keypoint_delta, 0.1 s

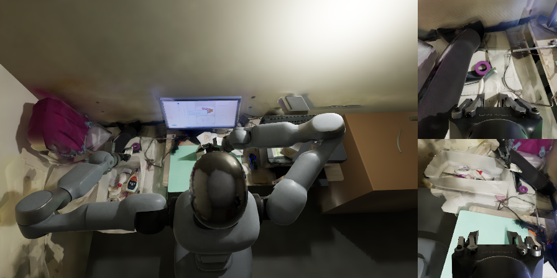R -62 1109 482, -68 74 2, -12 -14 98, 55. L -478 1216 545, 5 86 50, 99 0 -10, 27. Camera 1406, 0 88 47, 100 0 0

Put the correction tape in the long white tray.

R500500500501501495499499504 L483499431489501496520502495
